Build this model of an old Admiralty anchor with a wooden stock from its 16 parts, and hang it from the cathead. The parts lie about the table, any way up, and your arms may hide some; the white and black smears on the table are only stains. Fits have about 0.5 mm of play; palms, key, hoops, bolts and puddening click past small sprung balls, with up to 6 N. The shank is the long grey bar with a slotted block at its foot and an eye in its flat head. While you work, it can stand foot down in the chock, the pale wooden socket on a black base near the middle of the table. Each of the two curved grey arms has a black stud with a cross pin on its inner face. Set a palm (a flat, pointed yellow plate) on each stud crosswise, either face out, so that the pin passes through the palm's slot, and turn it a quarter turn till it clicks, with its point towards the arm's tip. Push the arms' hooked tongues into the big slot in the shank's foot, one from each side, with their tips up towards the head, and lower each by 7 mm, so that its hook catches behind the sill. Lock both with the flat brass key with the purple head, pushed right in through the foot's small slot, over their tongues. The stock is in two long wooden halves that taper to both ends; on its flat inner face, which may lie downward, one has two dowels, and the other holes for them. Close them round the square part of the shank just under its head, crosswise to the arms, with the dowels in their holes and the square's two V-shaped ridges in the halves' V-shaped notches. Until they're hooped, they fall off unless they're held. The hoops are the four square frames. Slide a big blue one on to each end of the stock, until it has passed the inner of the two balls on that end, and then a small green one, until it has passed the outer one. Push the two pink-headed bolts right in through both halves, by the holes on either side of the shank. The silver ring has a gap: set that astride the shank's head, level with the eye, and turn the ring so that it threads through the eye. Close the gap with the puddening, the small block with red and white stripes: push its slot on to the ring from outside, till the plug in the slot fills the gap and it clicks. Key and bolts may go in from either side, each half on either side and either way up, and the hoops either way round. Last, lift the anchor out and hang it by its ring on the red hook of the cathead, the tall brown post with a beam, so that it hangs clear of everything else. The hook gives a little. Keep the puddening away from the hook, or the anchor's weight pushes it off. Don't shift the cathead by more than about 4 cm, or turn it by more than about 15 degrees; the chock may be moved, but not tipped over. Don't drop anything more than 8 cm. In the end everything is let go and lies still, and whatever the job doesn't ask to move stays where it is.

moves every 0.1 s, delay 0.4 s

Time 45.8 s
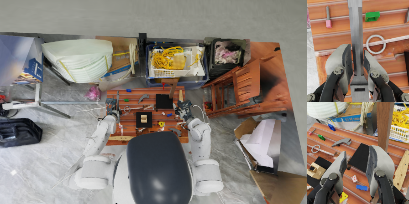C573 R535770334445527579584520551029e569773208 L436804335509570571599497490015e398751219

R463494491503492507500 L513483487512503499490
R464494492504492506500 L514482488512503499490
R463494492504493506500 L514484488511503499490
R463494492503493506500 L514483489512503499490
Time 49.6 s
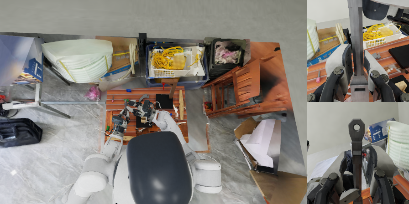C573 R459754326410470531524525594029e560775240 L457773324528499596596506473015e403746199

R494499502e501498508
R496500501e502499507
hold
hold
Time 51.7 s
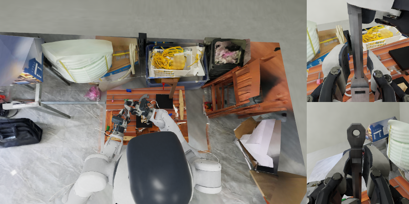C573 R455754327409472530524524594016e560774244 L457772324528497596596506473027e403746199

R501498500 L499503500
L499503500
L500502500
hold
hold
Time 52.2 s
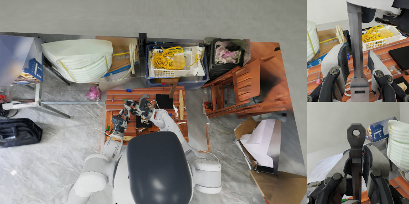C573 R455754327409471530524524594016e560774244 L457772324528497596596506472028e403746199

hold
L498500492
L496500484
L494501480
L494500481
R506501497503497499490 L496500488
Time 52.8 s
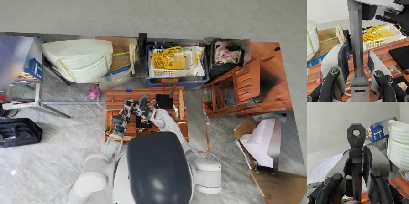C573 R456753327409471530524524594016e560774244 L457773324528498596596506472028e403746199

R512502495506493499490 L499500496
R524503493507492498490e530494515
R531505492507493498490e539493513
R530506489507493497490
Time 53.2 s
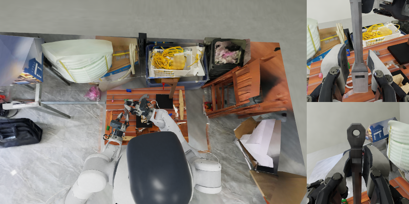C573 R456753326409471529523523594016e561774245 L455773317528498596596506472028e401742195

R525505489506493498490
R522504491505494499490
R519505495504496499490e528488512
R516504497504497499490e529486515
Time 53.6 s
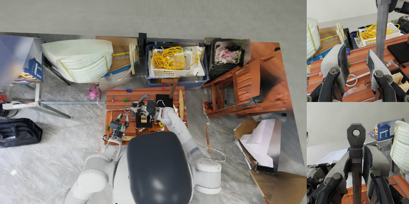C573 R466755323406471517513514598016e572772249 L455773317528498596596506472028e401741194

R512506495503497498490
R508504495502497498490
R505502497e514490510
R504501498502498500490e514488514
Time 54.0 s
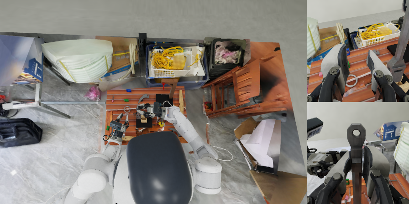C573 R475756319405471508506508600016e582769251 L455773317528498596596506472028e401741194

R504504497503496499490
R504506498503496498490
R505505499503497498490
R506504499503497499490e512486515
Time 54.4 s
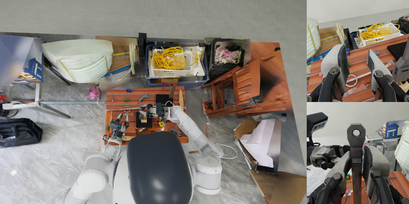C573 R478757318404472505504506600016e587766253 L455773317528498596596506472028e401741194

R504503500e511487514
R501504500
hold
hold
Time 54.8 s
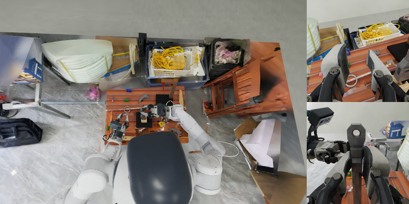C573 R480759317404473498498501600016e590763257 L455773317528498596596506472028e401741194

hold
R500503501
R500506501
R499506500
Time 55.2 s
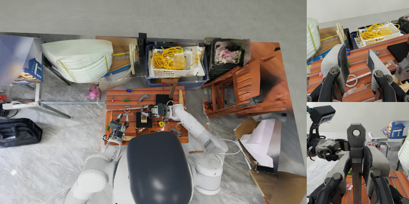C573 R481759316403474497497500600016e593761260 L455773317528498596596506472028e401741194

R499503500e504493508
Re504493508
R500502499
hold
hold
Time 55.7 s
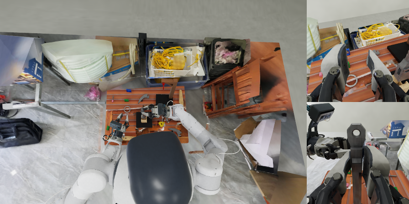C573 R481761317403474497497500600016e592761260 L455773317528498596596506472028e401741194

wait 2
R499500499
R499503499
R500506499e503493509
R500508500e503491510
R500510500
R500509500
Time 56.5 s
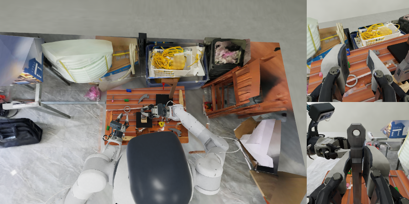C573 R480761316404474497497500600016e594759262 L455773317528498596596506472028e401741194

R500508500
R499508500e499495507
R499509500e499494509
R500511500
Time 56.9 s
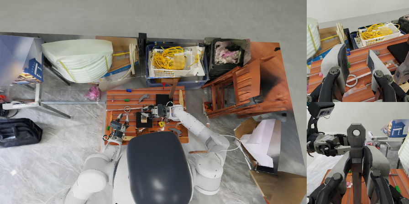C573 R481764316404474497497500600016e594757264 L455773317528498596596506472028e401741194

R500512500
R500508500
R500508500
R500510500e498497507
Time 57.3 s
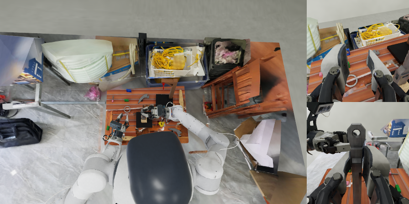C573 R480766316404473497497500600016e594756266 L455773317528498596596506472028e401741194

R500508500e499495508
R500507500
R500507500
R500507500
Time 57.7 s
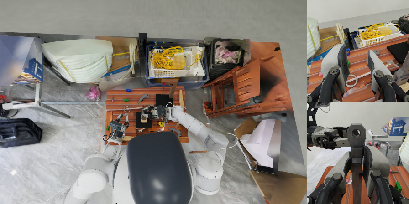C573 R480770316404474497497500600016e593756267 L455773317528498596596506472028e401741194

R500507500
R500508500
R500507500e498497506
R500505500e498496507
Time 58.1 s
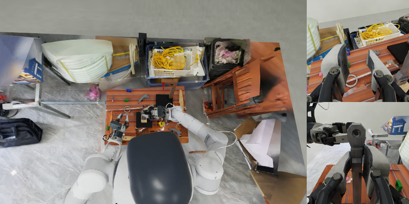C573 R480772316404474497497500600016e593755268 L455773317528498596596506472028e401741194

R500505500
R500505500
R500504500
R500504500
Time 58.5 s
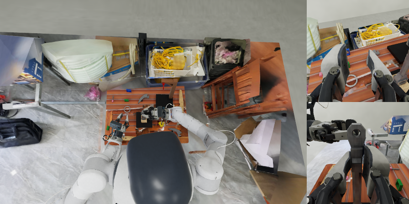C573 R480774316404473497497500600016e592755269 L455773317528498596596506472028e401741194

R500504500
R500504500
R500504500
R500504500
R500504499
R500504499500500499515 L500501500497501502510
R500504499500500500515 L501503501493503504510
R505504500500500500512 L503506505488504507506
R510502500 L505508509485505508500
R517504501 L508509515486506507500
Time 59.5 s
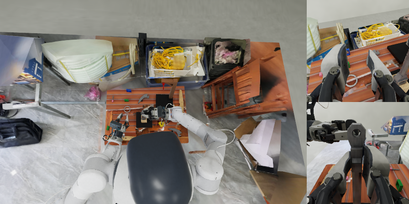C573 R480774317404473497497500600016e592754270 L455773317528498596596506472028e401741194

R521505501 L509512520486505508500
R518504501 L511516524486505508500
R514503501e507493503 L514516527487506507500
R508501500e504493505 L508510519493503505500
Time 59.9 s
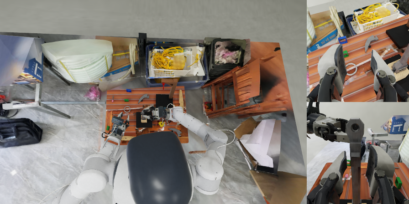C573 R482775317404473497497499600029e592754270 L455777318532517593594509467038e396738197

R504501500 L507510520493503504500
L510521522488504506500
L508514523492503505500
L510514522492503505500
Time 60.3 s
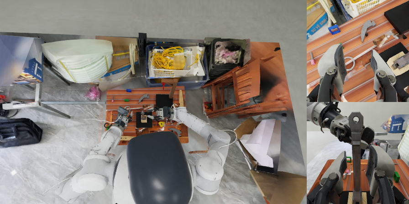C573 R489777317404473497497500600029e596752269 L460785327535542584590512457038e394745211

L511521524488504506500
L510516524491503505500
Re499495506 L510516525491503505500
Re499495506 L512522524488504506500
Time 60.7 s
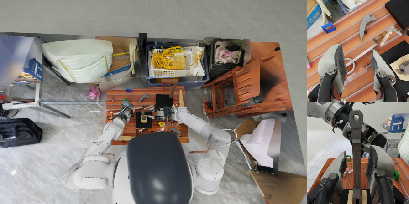C573 R490777317404474497497500600029e596751270 L463790334535553577587512452038e396750221

L509516523491503505500
L509516523490503506500
L510521524487504507500
L508514521491503505500
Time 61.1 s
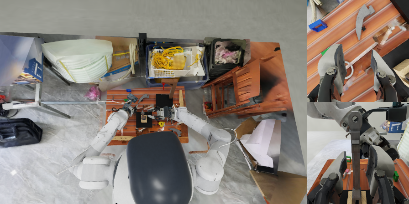C573 R490777317404473497497500600029e596751271 L468800343533570564583510445038e402756237

L506512518492503505500
L506515514490503505500
L506512515491503505500
Re499496505 L503508510495502504500
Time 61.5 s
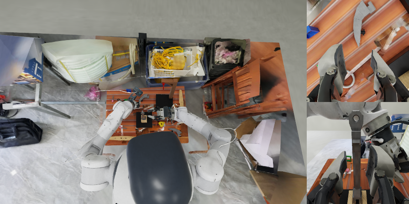C573 R490777317404473497497500600029e597750271 L472807352530581550580508440038e411757253

Re499495506 L502506508495502503500
L502508505493502504500
L502506507493502504500
L503505506494502503500
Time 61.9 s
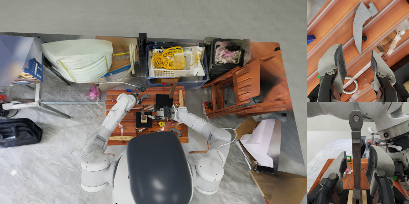C573 R490777317404473497497500600029e597750271 L474813357526588539577505436038e417755265

L501505506495501503500
L501504503497501502500
L501504502495502503500
L500506502492503504500
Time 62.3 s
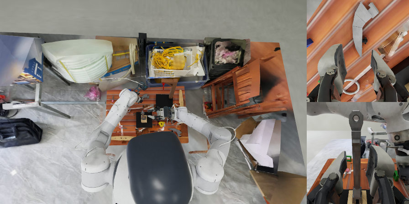C573 R490777317404473497497500600029e597749272 L475815359523592530575503433038e422753271

L501503504494502503500
L499500503498500502500
hold
hold
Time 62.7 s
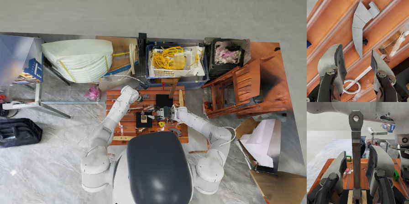C573 R490777317404473497497500600029e597749272 L475817360521595524573501432038e425751275

hold
L502510502
L503518504
L503520503
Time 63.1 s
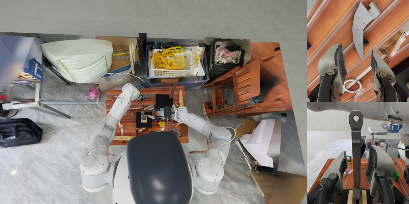C573 R490777317404473497497500600029e597749272 L476818361519596519572500431038e429749279

L501512502
L501509502
L502509503
L502510502
L501508502
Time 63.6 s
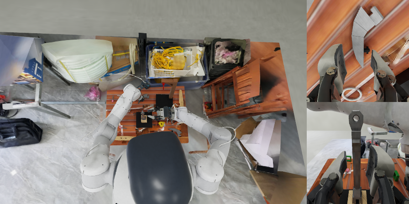C573 R490777317404473497497500600029e597749272 L477824362518596519572500431038e431748280

L500507502
L500504501
L501505501
L501506502
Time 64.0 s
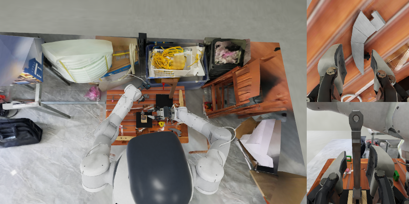C573 R490777317404473497497500600029e597749272 L478827363518596519572500431038e434748281

L501505501
L500502501
hold
hold
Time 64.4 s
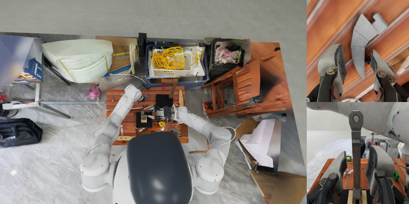C573 R490777317404473497497500600029e597749272 L478830363518596519572500431038e435747282

hold
L500500500500501501469
L500500500500501501469
L500500500500500500481
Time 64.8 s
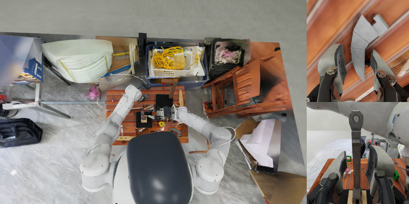C573 R490777317404473497497500600029e597749272 L478831363518596519572500431038e436747282

L500501500500500500489
L500501500500500500489
L499500500500500500488
hold
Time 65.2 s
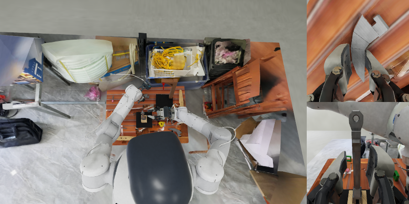C573 R490777317404473497497500600029e597749272 L478830363518596519572501430019e436747282

hold
hold
hold
hold
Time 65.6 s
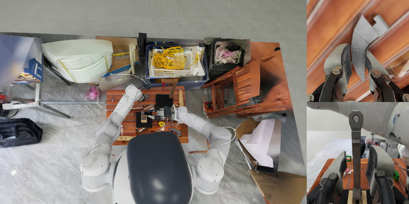C573 R490777317404473497497500600029e597749272 L478831363518596519572501431019e436747282

hold
L500489499
L500478499500501500490
L496479497501509500490
L491487493501516500490
L480494484500518500490
L474494479500517500490
L480497485500510501490
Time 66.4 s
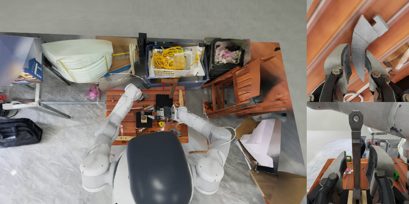C573 R490777317404473497497500600029e597749272 L478825363518597519569501428019e433747281

L482498485500509500490
L479497480500512500490
L471498479500512501490
L473499479500511500490
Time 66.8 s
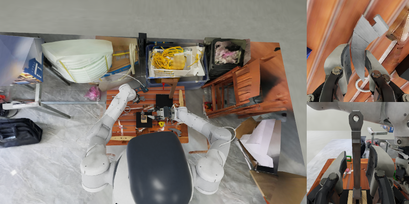C573 R490777317404473497497500600029e597749272 L470822357522597514551501414019e422748278

L473499478500511500490
L472500477499511500490e466486488
L473500478500512500490e465481490
L470500478500513501490
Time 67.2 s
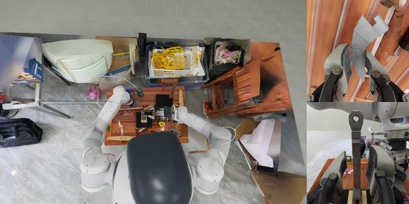C573 R490777317404473497497500600029e597749272 L460821350523597510536501407019e412747273

L471500478500512501490
L472502478500512500490
L476503479500511500490e476478494
L479503483499509501490e478473501
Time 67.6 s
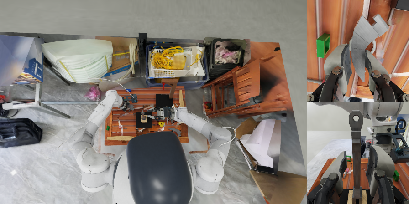C573 R490777317404473497497500600029e597749272 L449821341525597506519501402019e399742268

L484502489500508501490
L487501492500508501490
L490502492500508500490
L490502494500507501490
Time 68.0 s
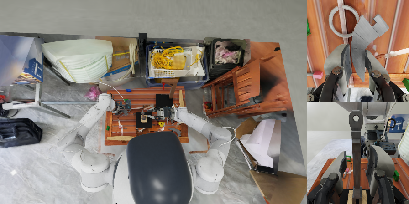C573 R490777317404473497497500600029e597749272 L439822332526596502503501400019e390736264

L492502495500506501490
L493501497500505500490
L493501497500504500490
L494501499
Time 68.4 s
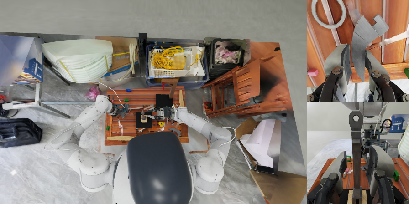C573 R490777317404473497497500600029e597749272 L434822328526597499491501400019e385729265

L496502499500505500490e499487509
L496503499500509500490e500486513
L493503500500507502490
L496501501
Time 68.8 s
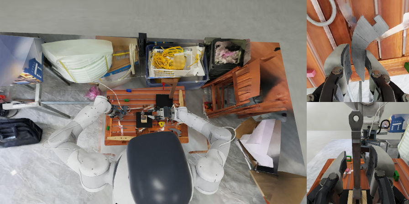C573 R490777317404473497497500600029e597749272 L431823326525597497485501401019e384725266

hold
hold
hold
hold
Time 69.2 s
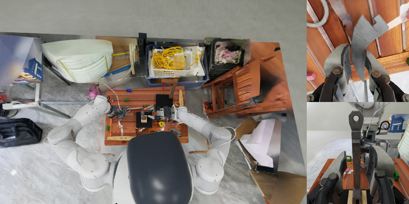C573 R490777317404473497497500600029e597749272 L430824326524597494476500403019e384722269

hold
hold
hold
L500503500
L500506500499499500490
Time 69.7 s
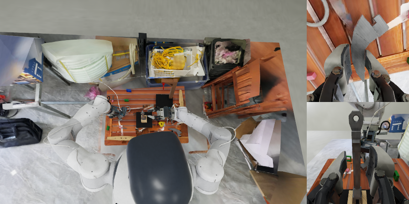C573 R490777317404473497497500600029e597749272 L430824326524597494476500403019e384722269

L499507500
L499505499e502492509
L499506498e502490510
L497506500
L499506500
L501505500
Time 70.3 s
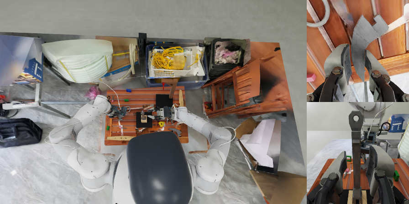C573 R490777317404473497497500600029e597749272 L430826326525597494477500403019e385723270

L500505500e503494508
L500505499e503492509
L498504499
L499504500
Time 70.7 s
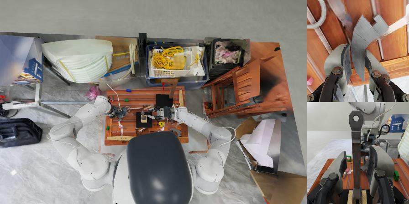C573 R490777317404473497497500600029e597749272 L430828326524597494477500403019e386721273

L500504500
L500504500
L500504499e503494508
L500503498e503493507
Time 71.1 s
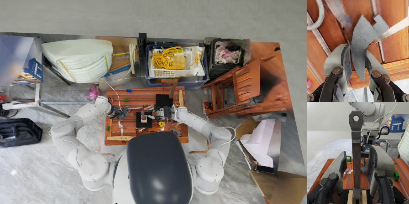C573 R490777317404473497497500600029e597749272 L430830326524597494476500403019e387719275

L500500500500500500490
hold
hold
hold
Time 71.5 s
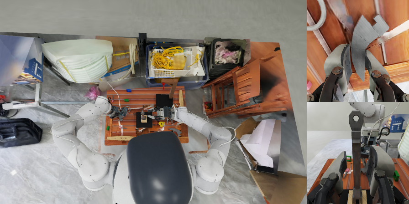C573 R490777317404473497497500600029e597749272 L430830327525597494477500403019e388718276

L500500500500500500517
L500500500500500500517
L500500500500500500514
hold
